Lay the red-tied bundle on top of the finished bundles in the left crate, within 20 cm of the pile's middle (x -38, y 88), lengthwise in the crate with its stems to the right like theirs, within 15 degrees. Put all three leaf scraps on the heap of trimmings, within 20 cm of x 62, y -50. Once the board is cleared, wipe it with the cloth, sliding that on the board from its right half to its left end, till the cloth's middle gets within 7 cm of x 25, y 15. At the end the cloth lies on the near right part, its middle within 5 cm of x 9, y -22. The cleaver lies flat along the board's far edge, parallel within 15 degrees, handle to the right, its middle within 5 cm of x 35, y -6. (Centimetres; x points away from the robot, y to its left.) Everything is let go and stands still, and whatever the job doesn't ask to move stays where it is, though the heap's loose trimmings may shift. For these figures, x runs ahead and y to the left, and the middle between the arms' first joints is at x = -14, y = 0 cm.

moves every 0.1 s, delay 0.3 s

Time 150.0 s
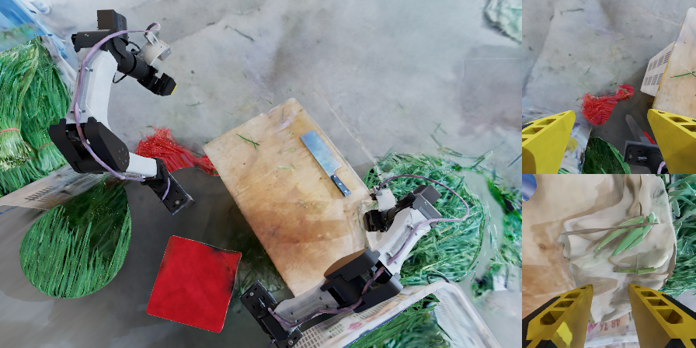C574 R595717271499600499600501509045 L422675376526591532579499439094

R501504497
R501506497
R500506498500500500460
R500505498500500500460
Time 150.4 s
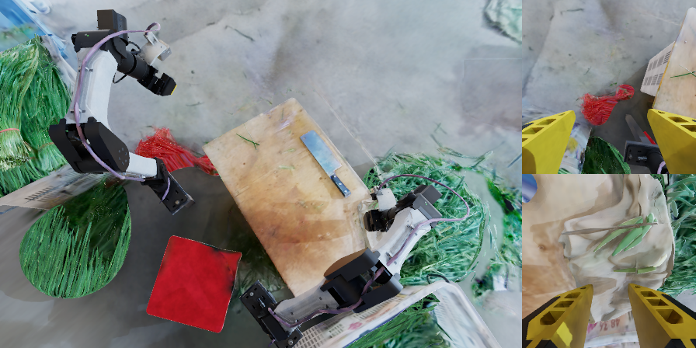C574 R596716272499600499600501509045 L422675376526591532579499439094

R499505496499500501476
R499505495499501501492
R498505496499500501492
R498505496499500501492
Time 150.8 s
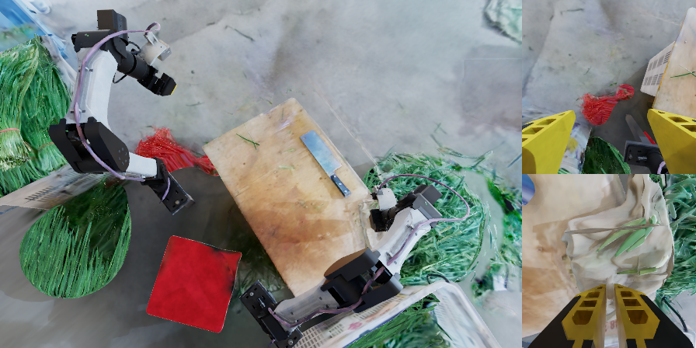C574 R596716272500600500600500509009 L422675376526591532579499439094

R498504496
R498503496
R498502497
R497501497
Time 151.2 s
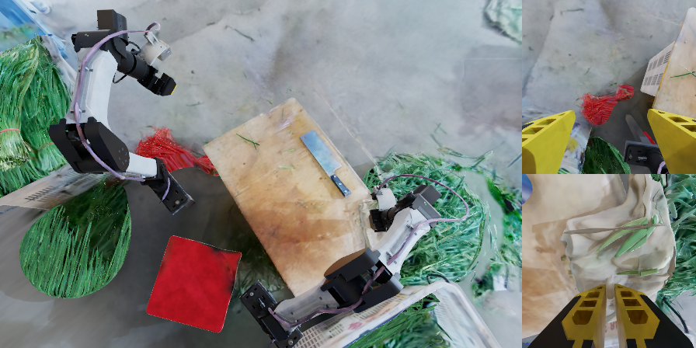C574 R596717272500600500600500509009 L422675376526591532579499439094

R498501497
R498501497
R498500498
R498500498
R498500498
R498500498
R498500498
R498500498
R488500490
R479500482
R470498474
R468496472
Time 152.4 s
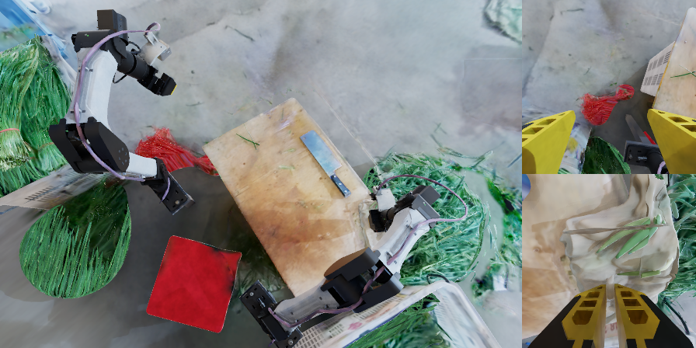C574 R596718272500600500600500510009 L422675376526591532579499439094

R472495474
R474494477502499497492
R476494479503499496492
R476494481503499496492
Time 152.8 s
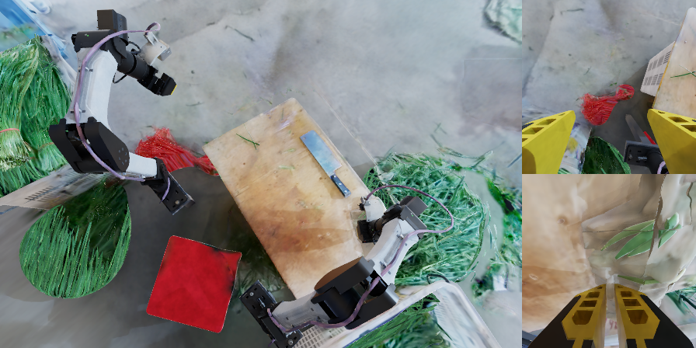C574 R584719262496600497599504510009 L422675376526591532579499439094

R473494487503499496492
R470493493503498496492
R469494498503498496492
R467493512503496496492
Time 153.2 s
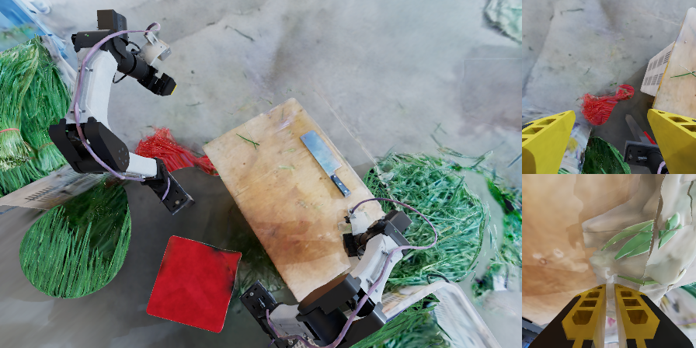C574 R573719252496600496599505510009 L422675376526591532579499439094

R468493523503496496492
R469494529504496496492
R472494536505497496492
R475494540506497497492
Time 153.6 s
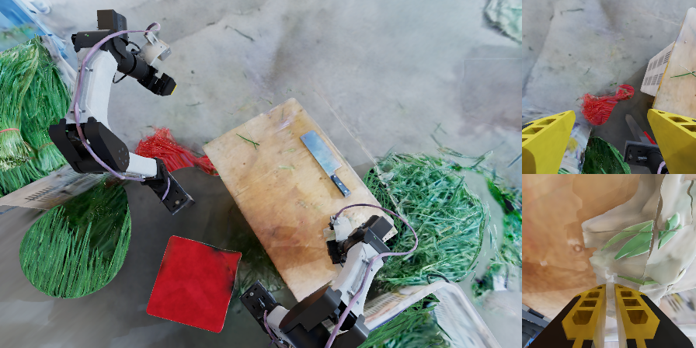C574 R561718249496600495599505515009 L422675376526591532579499439094

R477494544506498497492
R478494547506498498492
R478494551506498498492
R478494551506498499492
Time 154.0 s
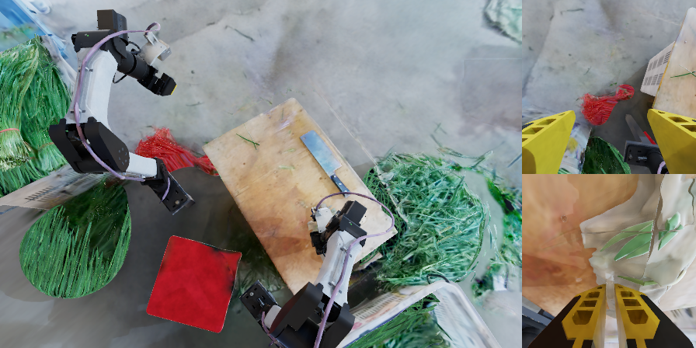C574 R550718256498600493597503522009 L422675376526591532579499439094

R477494551507498499492
R475494551507498499492
R475495551507498499492
R473495552507498500492
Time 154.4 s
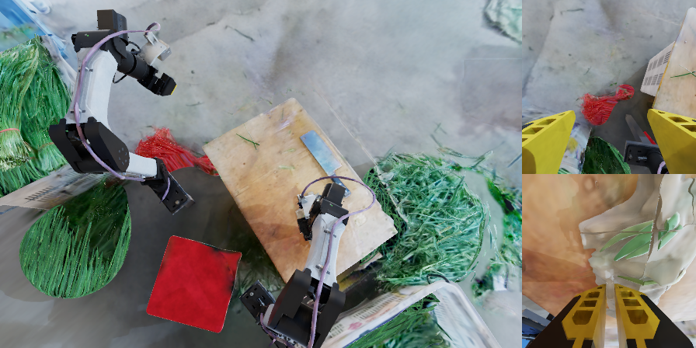C574 R541718266499600493596503528009 L422675376526591532579499439094

R473495552507498500492
R473495552507498500492
R471495552507498501492
R470496553506497501492
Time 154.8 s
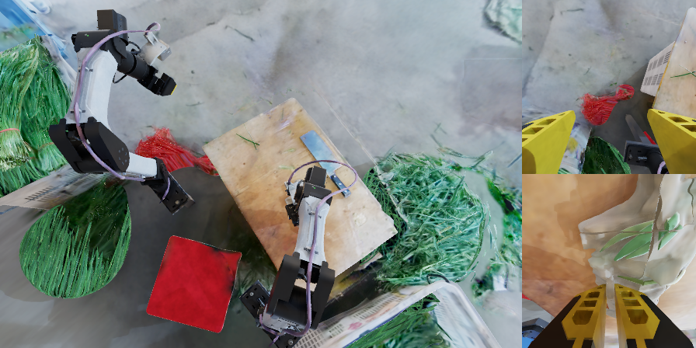C574 R533718277501600493595502533009 L422675376526591532579499439094

R471496551506497501492
R471496552506497501492
R470497552506497501492
R471497552506497501492
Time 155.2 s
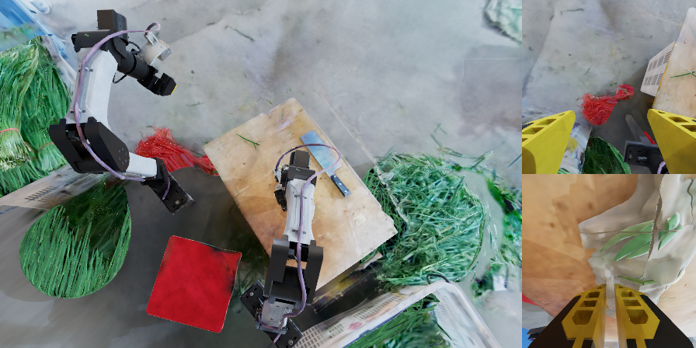C574 R525718289502600493593501537009 L422675376526591532579499439094

R471497552509498502492
R472498552512499502492
R473498552514500502492
R473498556516501503492
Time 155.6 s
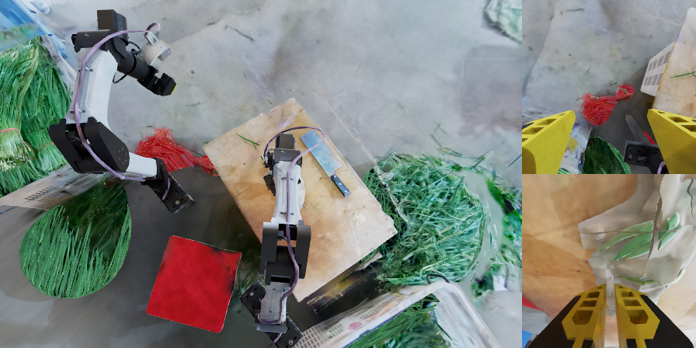C574 R517718301502600494591500542009 L422675376526591532579499439094

R472498559517501503492
R473498559517501503492
R478498550515501503492
R480498546515501503492
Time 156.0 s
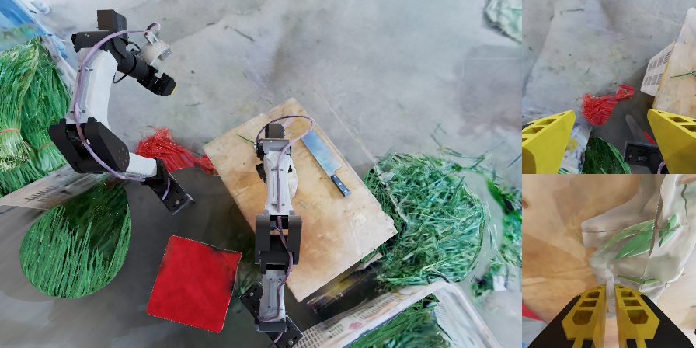C574 R511718312503600500590498543009 L422675376526591532579499439094

R482499543514501503492
R482499544514501503492
R482499544514500503492
R482499540514500503492
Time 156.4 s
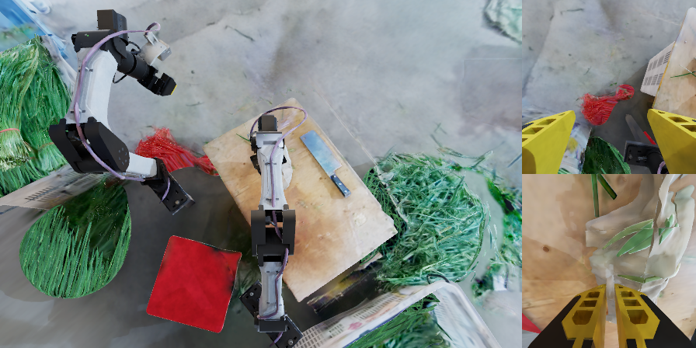C574 R507718320502600506591495542009 L422675376526591532579499439094

R483499536513500503492
R484499535512500503492
R483499537513500503492
R483499536513499503492
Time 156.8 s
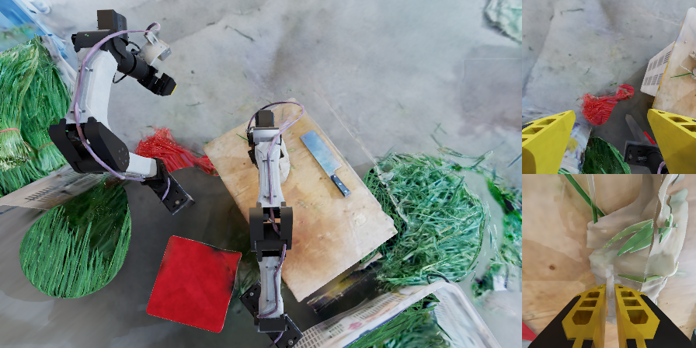C574 R505718325502599510591494541009 L422675376526591532579499439094

R484499533512499503492
R485499531512500503492
R486499529511500503492
R487499527510500503492
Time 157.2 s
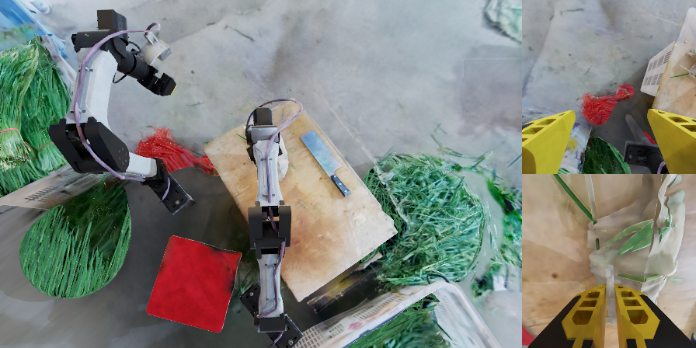C574 R503718328502599512591493541009 L422675376526591532579499439094

R487499526510500503492
R500500500500500500492
R500500500
hold
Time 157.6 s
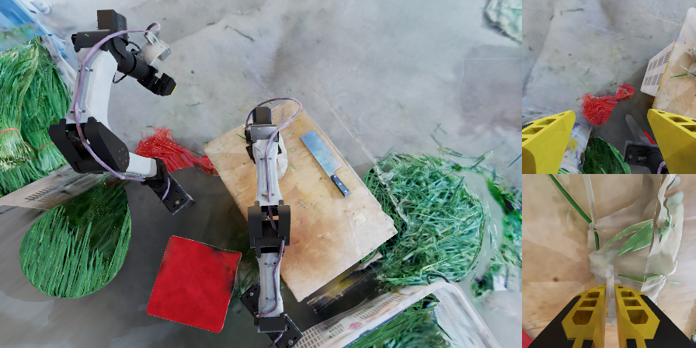C574 R503718329502599513591493541009 L422675376526591532579499439094

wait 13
R500500488499500500492
R501500474497501501492
R502500459495501501492
R502500448491502501492
R502500445490502501492
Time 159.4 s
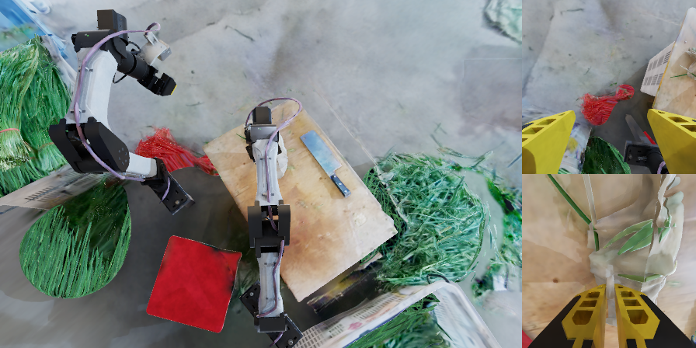C574 R503718329502599514591492541009 L422675376526591532579499439094

R504499446491503501492
R505498445491503502492
R507497445491504502492
R510496446493504502492
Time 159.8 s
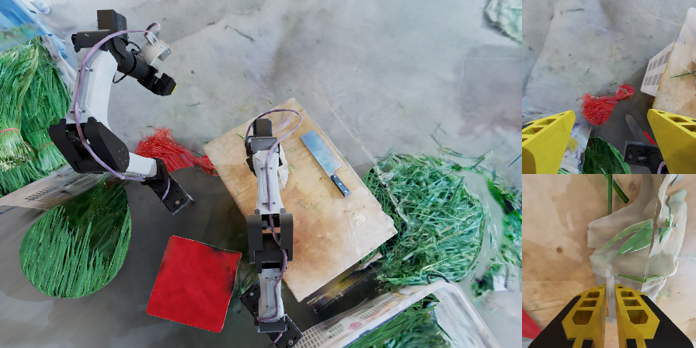C574 R504718316502600509591494541009 L422675376526591532579499439094

R512494447495504502492
R515494448496504502492
R519493450497504501492
R520493453499503500492
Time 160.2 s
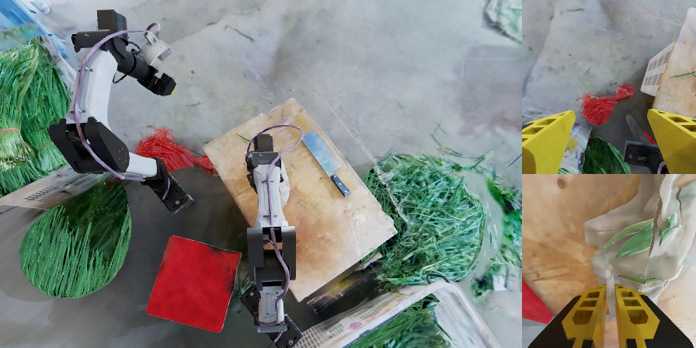C574 R505718301502600502591498541009 L422675376526591532579499439094

R522492454
R523493455
R525493456501501499492
R525493458
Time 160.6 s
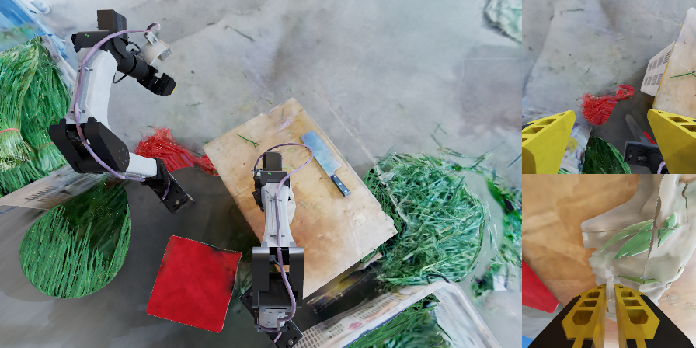C574 R509718286500600498593501537009 L422675376526591532579499439094

R525495458502501499492
R525497458
R524497458
R524497456501500498492
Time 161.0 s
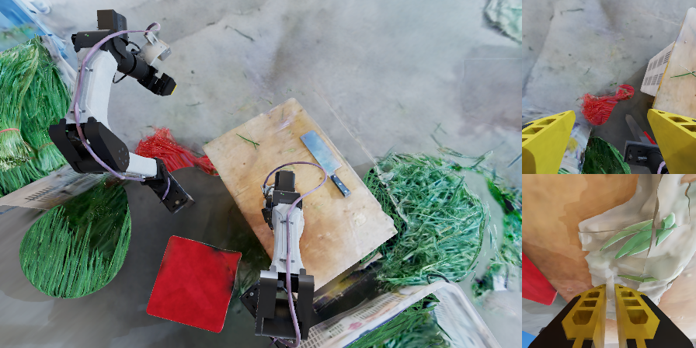C574 R517718272499600497594502535009 L422675376526591532579499439094

R524497455
R522498456
R516498466
R513499471500498498492
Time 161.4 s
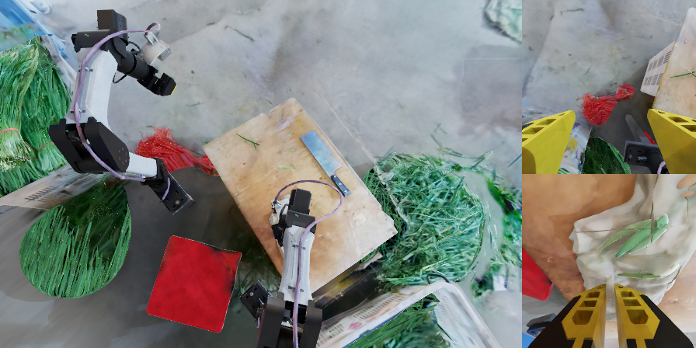C574 R524718261498600499595502532009 L422675376526591532579499439094

R511499474
R511499473
R510499474
R508499477
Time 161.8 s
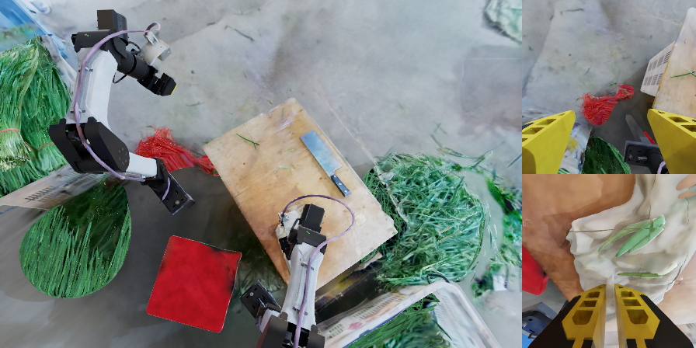C574 R529718252498600500595502532009 L422675376526591532579499439094

R507500479
R505500480498500499492
R505500481
R505500480
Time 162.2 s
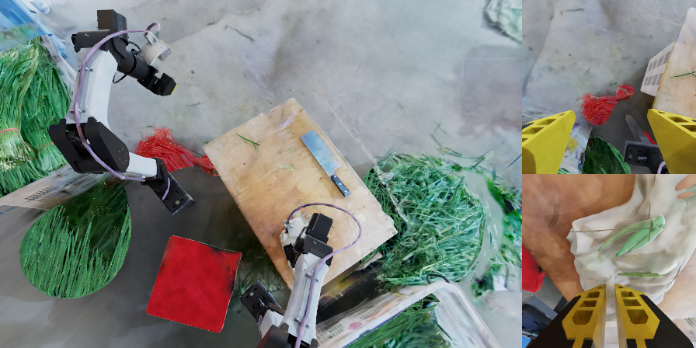C574 R532718248498600501595502532009 L422675376526591532579499439094

R504500480
R502500482
R501500484498500498492
R500500486498500498492
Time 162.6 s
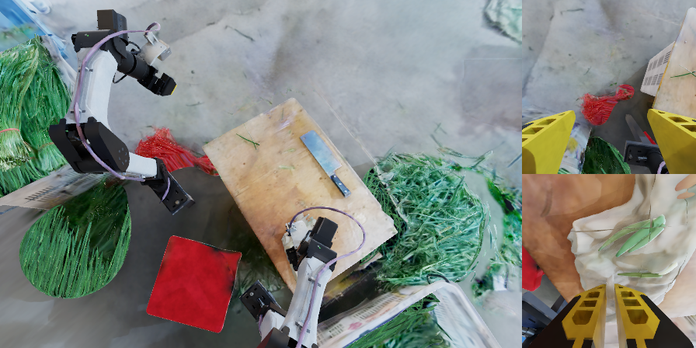C574 R533718246498600501595502532009 L422675376526591532579499439094

R500500486498500498492
R500500500500500500492
hold
hold
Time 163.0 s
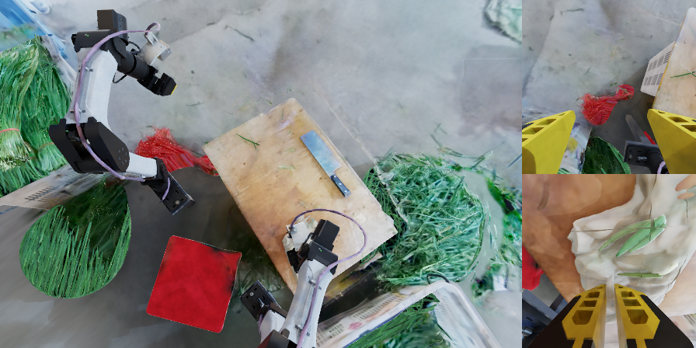C574 R534718244498600501595502532009 L422675376526591532579499439094

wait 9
R501497499
R501494499
R501493499500500499514
R502493499500501499514
R502490499500501499515
R503487501501501498505
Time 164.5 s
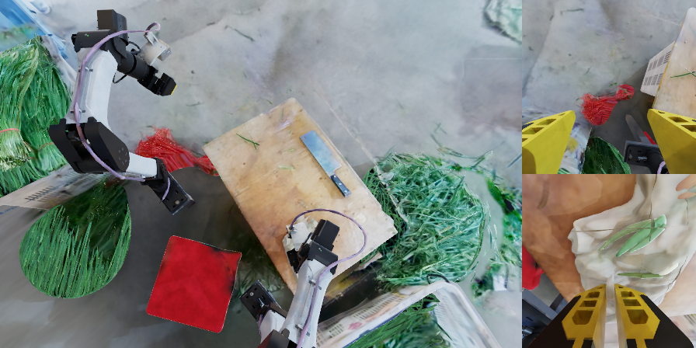C574 R534718244498600501595502532009 L422675376526591532579499439094

R505467502
R507448502
R515436500503500498533
R519435494502500499533
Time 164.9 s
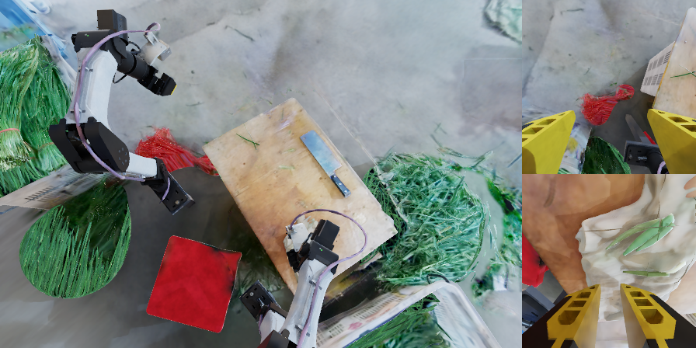C574 R533717243496600499595504532025 L422675376526591532579499439094

R522443485499500500540
R523448483497498501536
R513465485497497502524
R503482489497496502507
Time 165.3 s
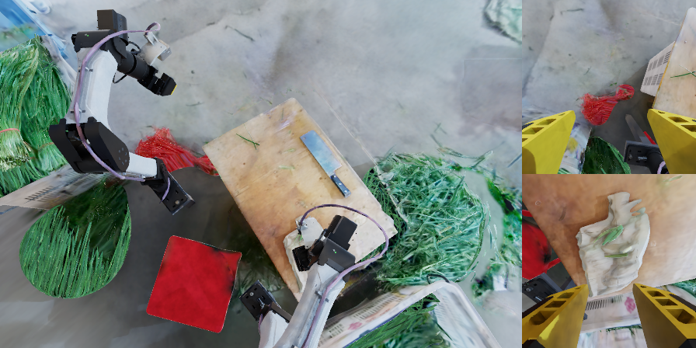C574 R540699246499600503595499530064 L422675376526591532579499439094

R495494490497497502500
R495496494499497501500
R498496497
R499495498
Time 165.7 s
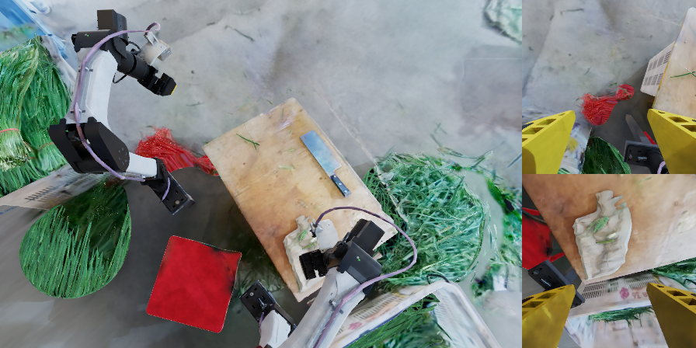C574 R546689243498600502595501530093 L422675376526591532579499439094

R499496499
R500496500
R501496500
R501496500
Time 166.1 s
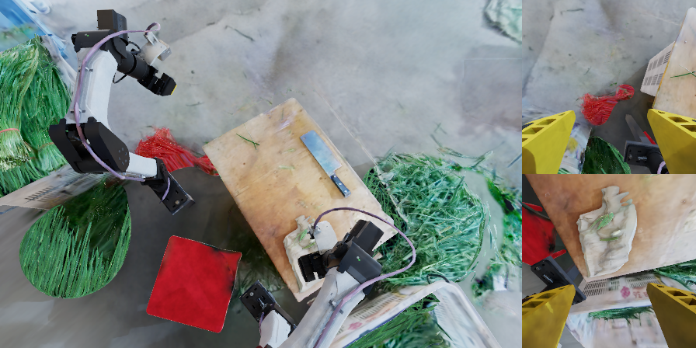C574 R545689242497600500595503532093 L422675376526591532579499439094

R501497501
R500498501
hold
hold
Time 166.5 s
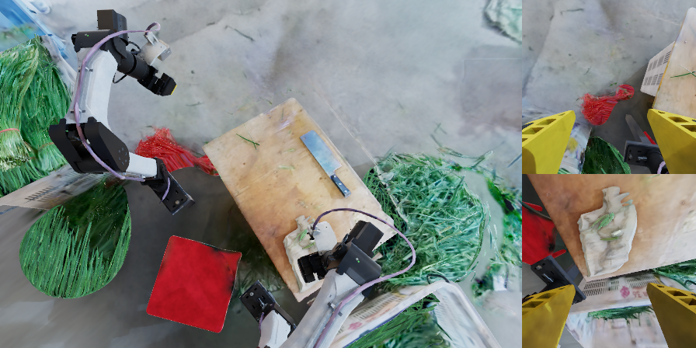C574 R544689242498600501594502533093 L422675376526591532579499439094

hold
hold
hold
hold
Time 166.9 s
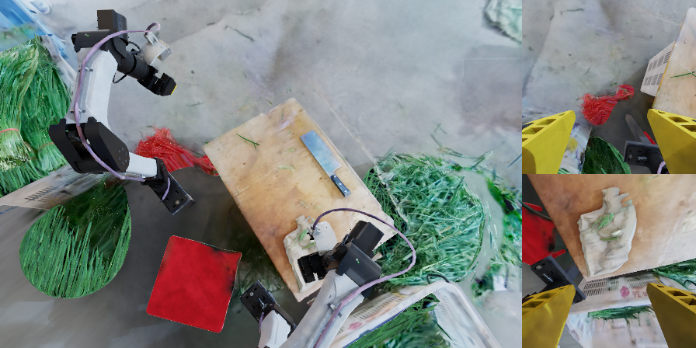C574 R545688242498600501594502533093 L422675376526591532579499439094

hold
hold
hold
hold
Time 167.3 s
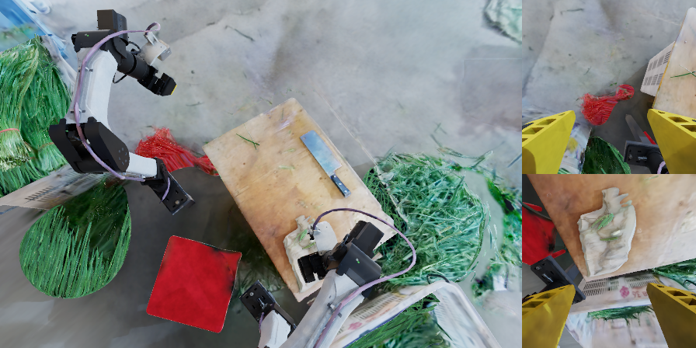C574 R545688242498600501594502533093 L422675376526591532579499439094

hold
hold
hold
hold
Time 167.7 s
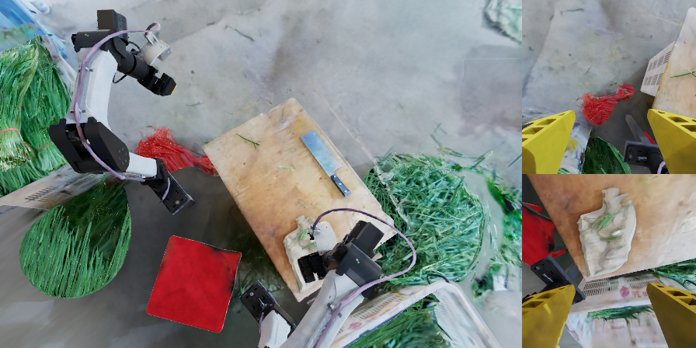C574 R545688242498600501594502533093 L422675376526591532579499439094

done
